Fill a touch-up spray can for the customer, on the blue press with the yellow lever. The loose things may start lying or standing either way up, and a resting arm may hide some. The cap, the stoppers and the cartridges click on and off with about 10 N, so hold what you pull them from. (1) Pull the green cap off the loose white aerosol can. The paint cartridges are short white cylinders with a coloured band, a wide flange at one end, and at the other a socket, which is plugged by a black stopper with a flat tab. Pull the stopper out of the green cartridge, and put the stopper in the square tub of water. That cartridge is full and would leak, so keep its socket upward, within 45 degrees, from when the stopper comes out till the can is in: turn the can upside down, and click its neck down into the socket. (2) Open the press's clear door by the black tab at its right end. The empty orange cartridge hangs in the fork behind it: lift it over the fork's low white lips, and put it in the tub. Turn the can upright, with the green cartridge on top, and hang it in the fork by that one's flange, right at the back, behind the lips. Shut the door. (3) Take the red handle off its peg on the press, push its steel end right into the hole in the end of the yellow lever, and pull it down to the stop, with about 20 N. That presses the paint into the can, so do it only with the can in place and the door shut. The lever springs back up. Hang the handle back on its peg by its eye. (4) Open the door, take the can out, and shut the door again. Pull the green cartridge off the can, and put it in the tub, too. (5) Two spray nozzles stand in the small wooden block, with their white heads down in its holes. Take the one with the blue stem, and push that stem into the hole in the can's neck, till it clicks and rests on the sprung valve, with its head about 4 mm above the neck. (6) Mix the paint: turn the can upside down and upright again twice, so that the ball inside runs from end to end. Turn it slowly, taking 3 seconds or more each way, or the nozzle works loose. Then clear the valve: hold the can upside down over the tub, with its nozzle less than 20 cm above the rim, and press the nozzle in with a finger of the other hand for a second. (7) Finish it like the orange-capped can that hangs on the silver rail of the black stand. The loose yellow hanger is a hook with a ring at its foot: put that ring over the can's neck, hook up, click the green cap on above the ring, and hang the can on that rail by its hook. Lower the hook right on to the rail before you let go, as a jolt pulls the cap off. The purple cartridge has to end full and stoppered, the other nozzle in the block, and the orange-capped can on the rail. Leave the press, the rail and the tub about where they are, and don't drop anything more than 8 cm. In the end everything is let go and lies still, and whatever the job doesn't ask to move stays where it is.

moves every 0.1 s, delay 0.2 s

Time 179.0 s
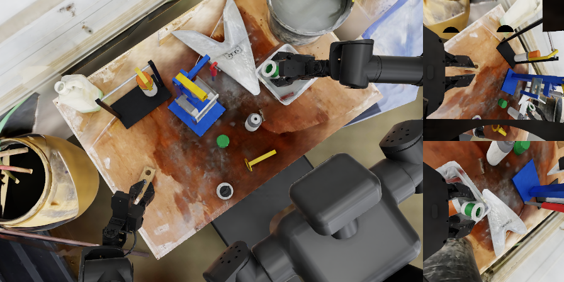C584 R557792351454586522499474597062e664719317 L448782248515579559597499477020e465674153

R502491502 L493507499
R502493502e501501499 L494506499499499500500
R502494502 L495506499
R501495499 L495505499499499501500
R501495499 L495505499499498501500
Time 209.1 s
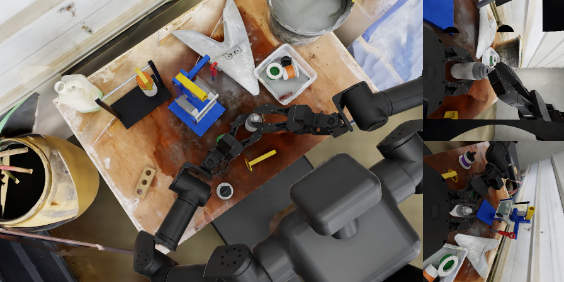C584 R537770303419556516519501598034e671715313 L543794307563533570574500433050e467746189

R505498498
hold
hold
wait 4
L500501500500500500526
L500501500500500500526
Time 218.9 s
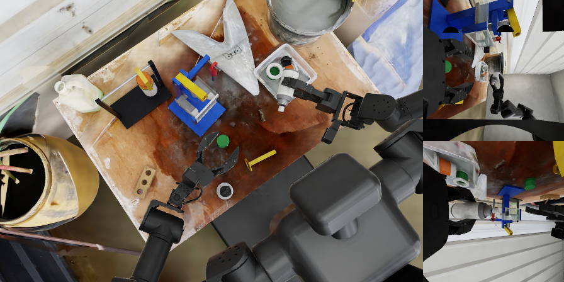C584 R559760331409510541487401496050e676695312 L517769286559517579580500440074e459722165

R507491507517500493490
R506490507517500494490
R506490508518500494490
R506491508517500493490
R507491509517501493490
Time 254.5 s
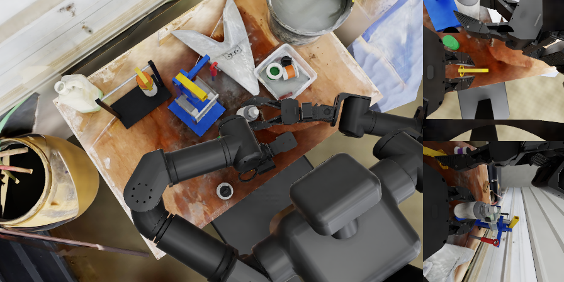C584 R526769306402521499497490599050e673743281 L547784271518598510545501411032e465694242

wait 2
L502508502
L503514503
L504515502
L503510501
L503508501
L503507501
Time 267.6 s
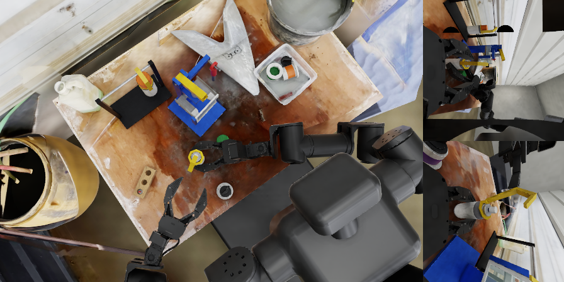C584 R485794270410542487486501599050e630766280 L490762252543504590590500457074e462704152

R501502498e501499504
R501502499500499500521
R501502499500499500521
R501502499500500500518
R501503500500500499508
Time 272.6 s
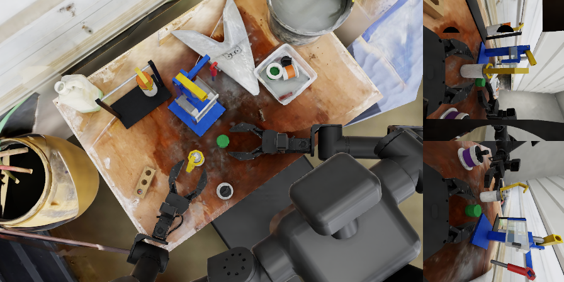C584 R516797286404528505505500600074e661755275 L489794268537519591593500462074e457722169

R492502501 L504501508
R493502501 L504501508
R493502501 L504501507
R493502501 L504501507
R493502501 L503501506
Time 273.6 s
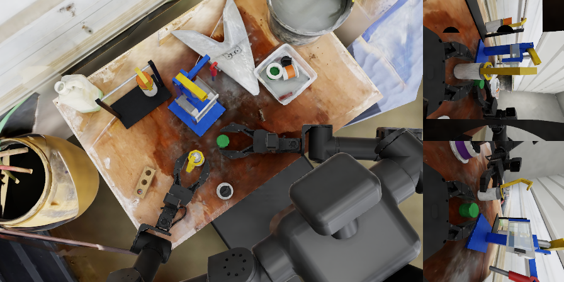C584 R509799287404528505505500600058e655759274 L491795274537519591593501462058e457724172

R501501500500500500460 L501499500500500499460
R501501500500500500460 L501499500500500499460
R501501500499500500460
L501499501
L500499501
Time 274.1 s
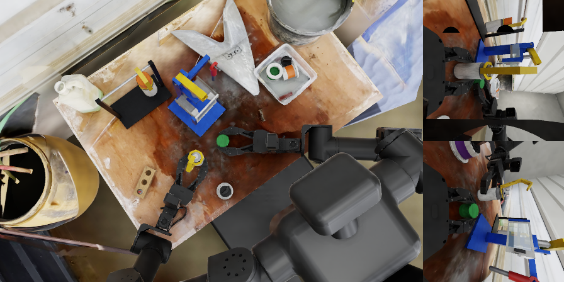C584 R509799287404527505505500600045e655759274 L491795274537519591593500462050e457724172

L500499500
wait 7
R514495502505497498490
R528490504509493496490
R524488504507494497490
R522491510506494498490
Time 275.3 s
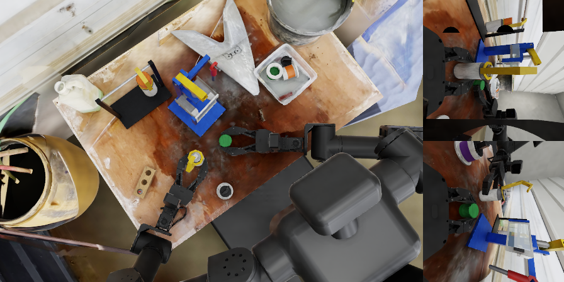C584 R513798287404529503502496600045e658756276 L491795274537519591593500462050e457724172

R526493514507492498490 L501499501
R530493521508491497490 L501498501
R517494512504494498490
R514481520503494499490 L503482503
R518467528502490500490 L506465506500501501490
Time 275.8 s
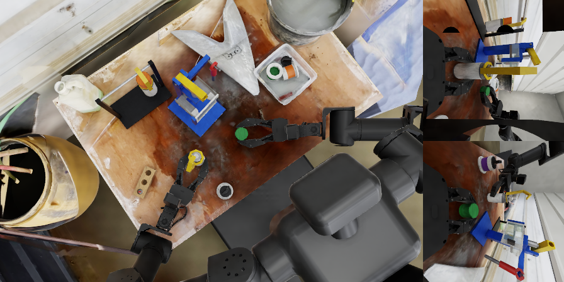C584 R526795294406535494488485598045e669744288 L492794275537519591593500462050e457723172

R513463533503491501490 L512464512501503501490
R504465526501494501490 L517475516501503500490
R500465521500495501490 L519481516500503500490
R499477515501496501490 L512488510
R496477513499497501490e498497506 L513491512501503501490
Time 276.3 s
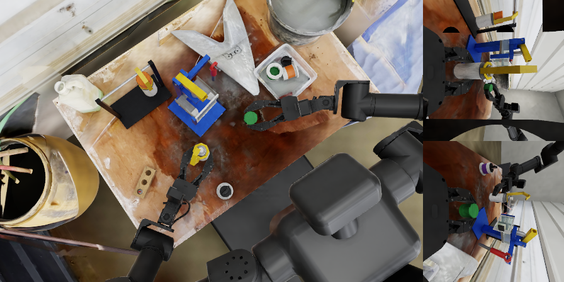C584 R532782305408535482475486596045e673732299 L497783279540520590591500459050e456717168

R493470514497497502490 L518496516499504501490
R490462518498497503490 L522492520500504501490
R493475512499497502490 L514493513
R490475510498498502490 L514496513500503500490
R486471510495498502490 L519499517500504500490
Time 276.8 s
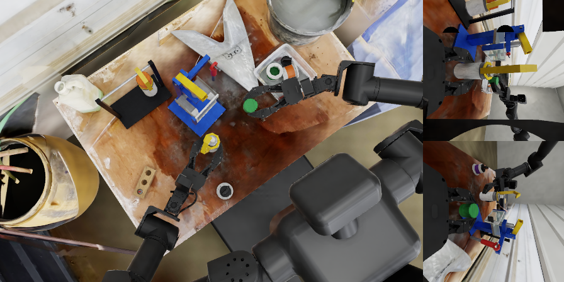C584 R530769312409533474470490595045e671728304 L505779286544521587589500455050e455717171

R483465511496497503490 L521496519501504500490
R487475509498498502490 L514498513
R487479506498499502490 L511499511500501501490
R487482503497499502490 L511499510499502501490
R487483502498499502490 L511498510
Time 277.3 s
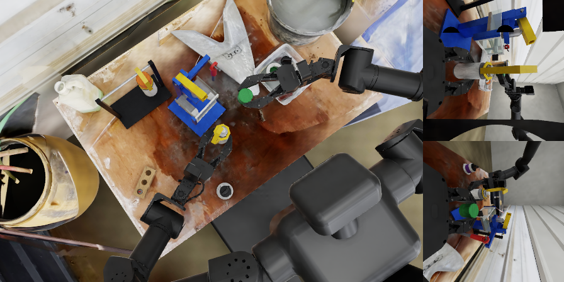C584 R525758316410530469466495594045e667730308 L513778293548521585587500451050e454720177

R489486501498499502490 L508498509501502500490
R491488500 L507499506
R493491500498500501490 L503500506
R494492500 L503500505
R494492500499499501490 L503500505499501501490
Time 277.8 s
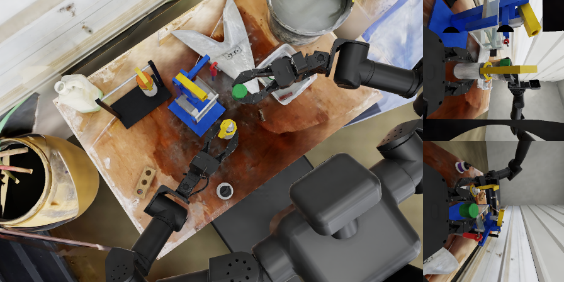C584 R520751318409526467465499594045e662733310 L518778297551521583585500448050e454722182

R494492500 L503500505
R494492500499499501490 L504497505
R495494499 L503499503
R497496499 L501499502
R498498498
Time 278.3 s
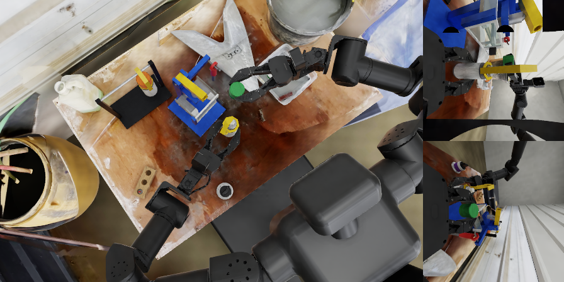C584 R518749318410525466465501594045e660734311 L520778299552523583585500447050e454722184

R499498498
R499498499
R499498499
R499498499
R499498499
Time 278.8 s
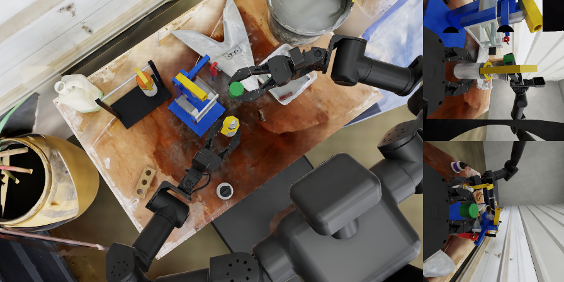C584 R518748318410525465465502594045e660734311 L520778299552523583585500447050e454722184

R499498499
R499499498
hold
hold
hold
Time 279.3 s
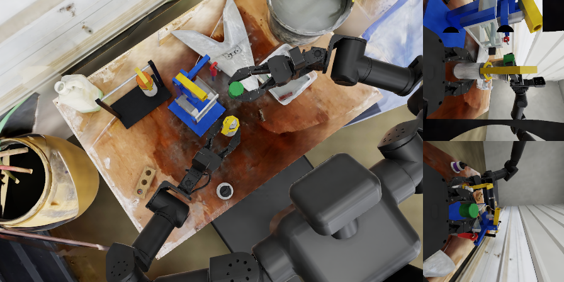C584 R517748318410525465465501593045e660734311 L520778299552523583585500447050e454722184

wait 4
R500499490
R501499480
R502501474
R502501475
R502501475
R501501476499500499490
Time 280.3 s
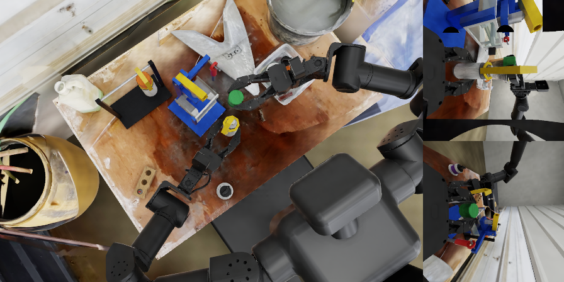C584 R517747310409524466465501594045e661734310 L520778300552523583585500447050e454722184

R501502484
R499501486
R497502487
R496500486
R497500490
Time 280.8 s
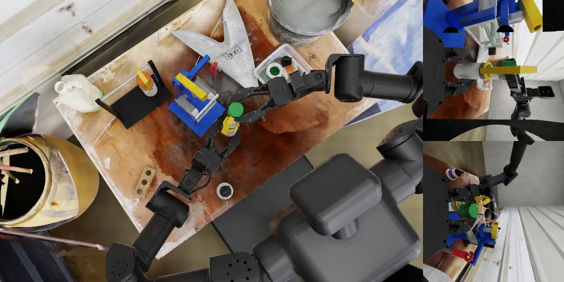C584 R517747302409525466465502594045e662734309 L520778300552523583585500447050e454722184

R498502493
R499505495
R499506495
R498506495
R498505494
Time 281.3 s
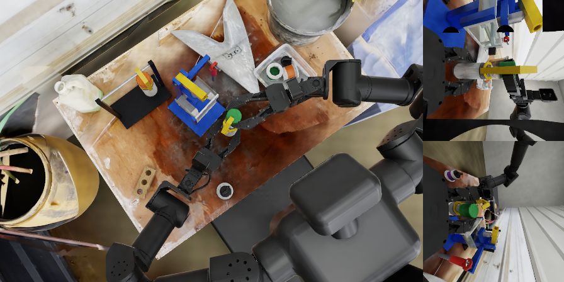C584 R515748297410525466465502594045e661736308 L520778300552523583585500447050e454722184

R499504496
R500502498
hold
hold
hold
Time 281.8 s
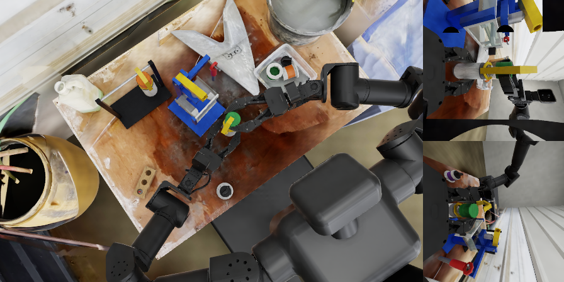C584 R515750295410525465465502594045e661738307 L520778300552523583585500447050e454722184

R500505500
R500509500
R500513499
R500513499
R501513499
R501513499
R501516499
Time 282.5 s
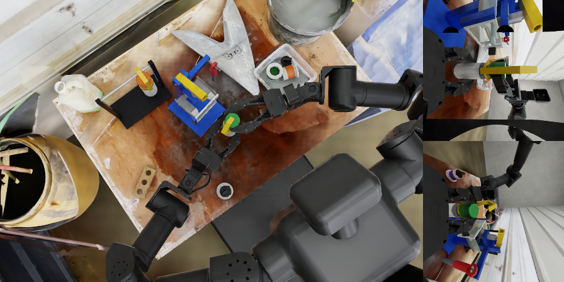C584 R515754295409524466465501594045e661739306 L520778300552523583585500447050e454722184

R501518499 L502497500
R501518500499500497490 L503495501
R502517500499500496490 L503494501
R502515500500500497490 L504492501
R502510500 L503494501
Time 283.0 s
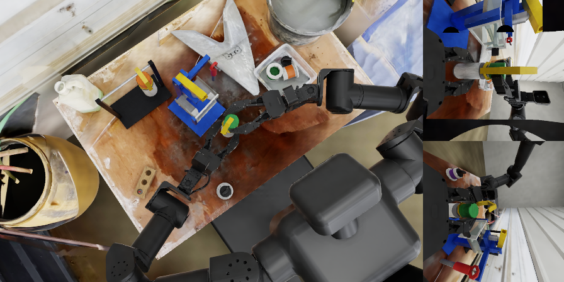C584 R514757295409523465464501593045e660740304 L519780299551525583585500448050e454722184

R502506501 L502495501
R502502501 L503495501
R502497501 L503495501
R502492501 L502495501
R501494501 L501497501
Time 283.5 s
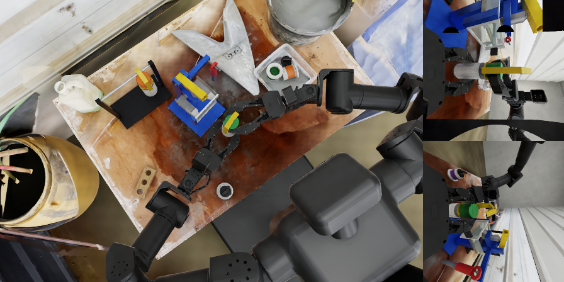C584 R514758295409524465464502593045e660740304 L520779299551524583585500447050e454723184

R501497501
hold
hold
L500502499
L500502499
L499502499
L499502499
L499502499
L499502499
L499502499
L499502500
L500502500
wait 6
R499500500500500500520
R499500500500500500520
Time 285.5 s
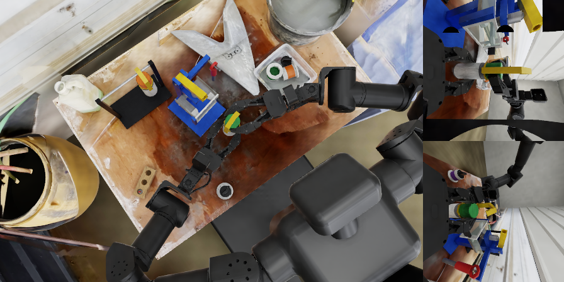C584 R515756295410525465464502593045e661739305 L520778300552522583585500447050e454723184

R500500500500500500518
R500501499499500500509
hold
hold
hold
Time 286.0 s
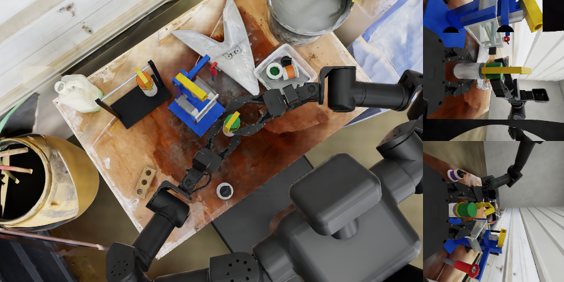C584 R515756295410525465464501593064e661739306 L521779300552523583585500447050e454723184

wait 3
R501501500
R502500500
R513497505
R523494509
R525495510 L489497489502497500490
R523496509 L479494478503494500490
R517498507 L482498479501494499490
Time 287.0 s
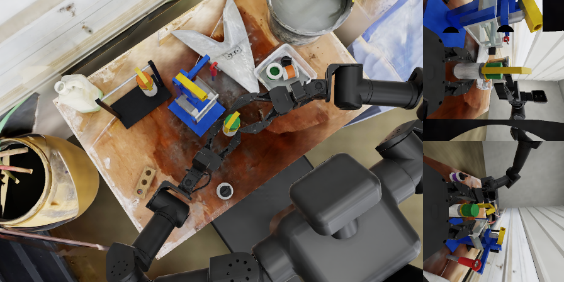C584 R521754297410524465464502593064e666734306 L520778299551522583585501447050e454722183

R509501503 L482497482502493499490
R503501500 L475496482503490500490
L470498481502488499490
L470498486502487499490
L467499491502486499490
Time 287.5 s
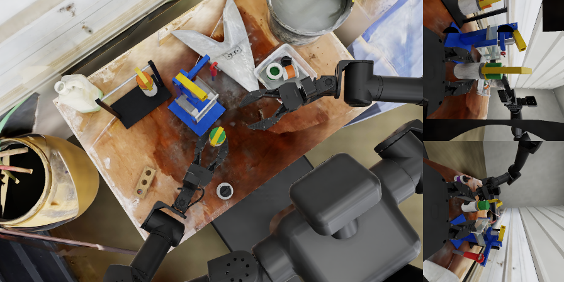C584 R526753300410525465465502593064e671727306 L507775289538517591592503461050e455718173

L475501494502489499490
L474503499501488500490
L469504505501485500490
L478502504501490500490
L479503508501490499490
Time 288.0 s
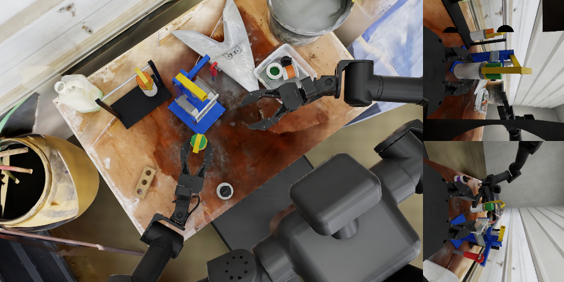C584 R526753299410525465464502593064e671726306 L493774287517513598598503482050e456717168

L470503514501485499490
L478503511501489499490
L480504512501490499490
L473506517500486499490
L478503515500489500490
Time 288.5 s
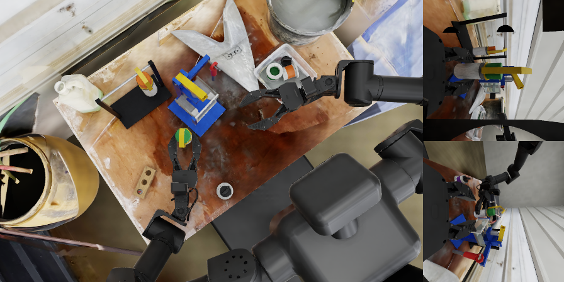C584 R526753299410525465464502593064e671726306 L480775291496511599600502504050e456720171

L479503515500489500490
L473506519499486499490
L479504517500489499490
L477503516500489500490
L470505517498486499490
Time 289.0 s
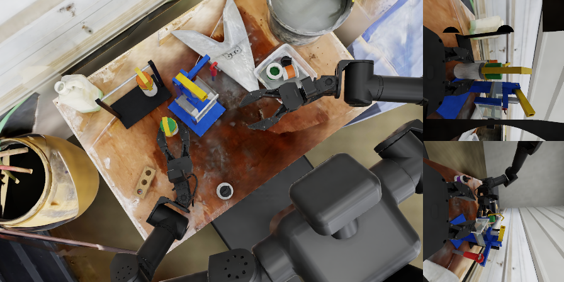C584 R526753300410525465464502593065e671726306 L466778300471511595596500530050e456726180

L476503515499489499490
L475500512499489500490
L469503510497487499490
L472500509498489499490
L477499507499493500490
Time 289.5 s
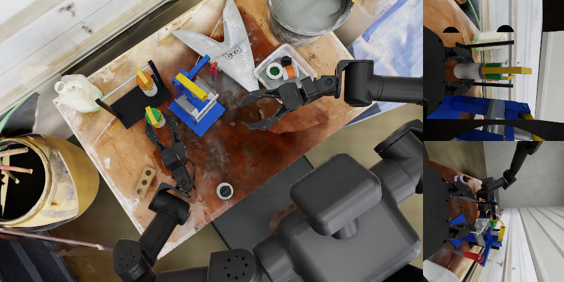C584 R526753300410525465464502593065e671726306 L452781307450515585586499550050e456730187

L480501504498495500490
L483501503498496500490
L487499503499497500490
L489499502
L490499502499498500490
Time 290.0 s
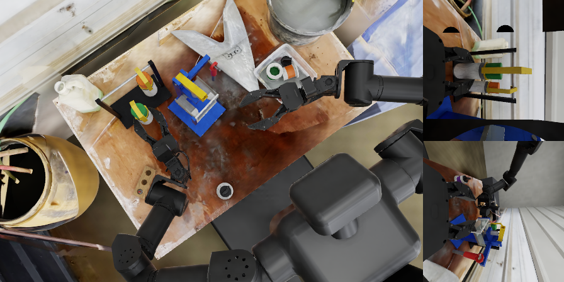C584 R526753300410525465464502593065e671726306 L442781309441518579580500560050e456730190

L490500502
L491499502500498500490
L492500501
L493500501499498500490
L494500501
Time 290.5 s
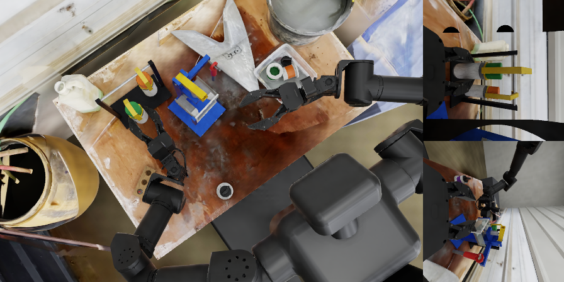C584 R526753300410525465464502593065e671726306 L438782310439519577578500562050e456730191

L498498502
hold
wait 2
L493499507
L487500514
L484499517500501500490
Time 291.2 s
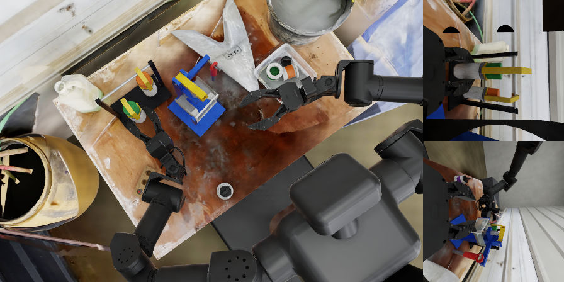C584 R526753300410525465464502593065e671726306 L436782311438520576577500563050e456730192

L484499517
L484499515
L487499514
L489500510
L493504506
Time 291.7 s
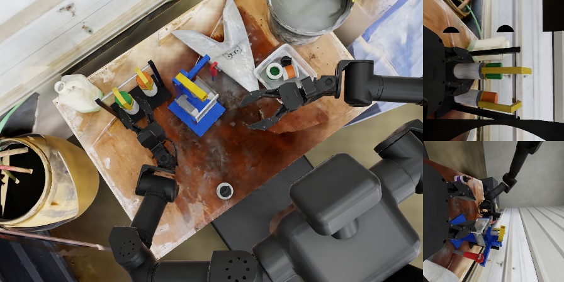C584 R526753300410525465464502593065e671726306 L429782319439520577578500562050e456730197

L496507503
L498509501
L498508500
L498505500
L499504500
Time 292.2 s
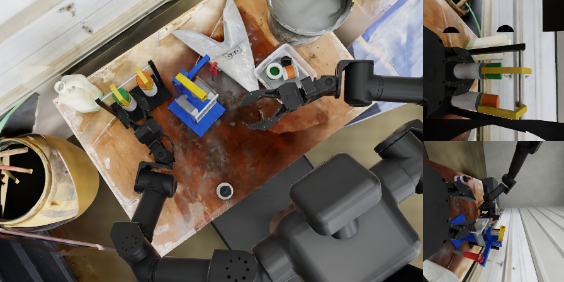C584 R526753300410525465464502593065e671726306 L426784322439520576578500563050e457732200

L499505500
L500506499
L499506499
L499503499
L500502499
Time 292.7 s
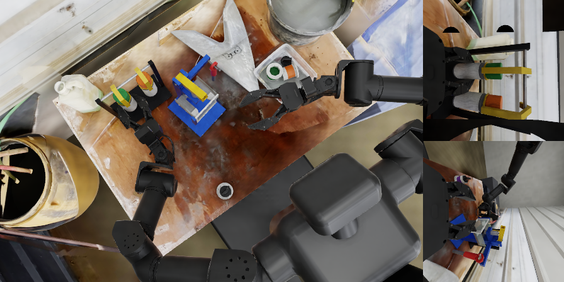C584 R526753300410525465464502593065e671726306 L426787322439520576578500563050e458733200

L500502499
L500502499
L500502499
L500502499
L500502499
L500502499
L500502499
L500502499
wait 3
L500501499500500500514
L500501499500500500509
L500501500500500500507
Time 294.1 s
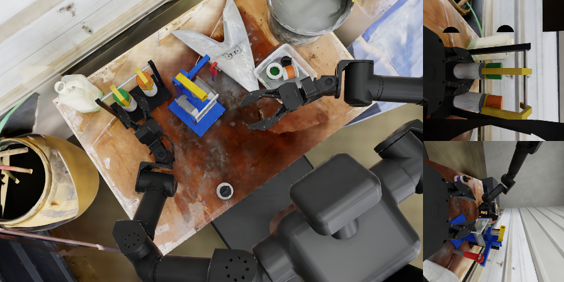C584 R526753300410525465464502593065e671726306 L426787322439520576578500563050e458734201

hold
L500498501
L500498501
L500498501
L500498501
hold
L504497495
L508496490
L514496484
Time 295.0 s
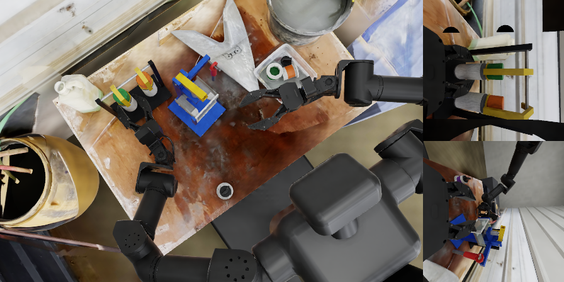C584 R526753300410525465464502593065e671726306 L426788322439520576578500563057e458734201

L517497482
L515498484
L509499491
L507499493
L508498492
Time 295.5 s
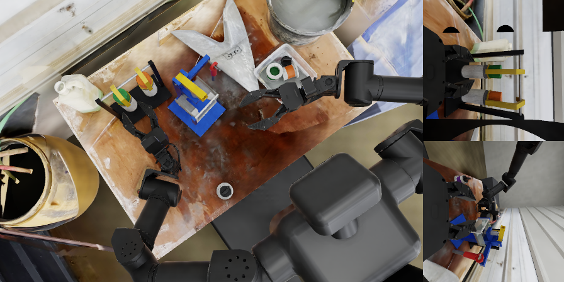C584 R526753300410525465464502593065e671726306 L431785315438520576578500563057e457732195

L508499491
L507499493
L506499494
L506499494
L505500494
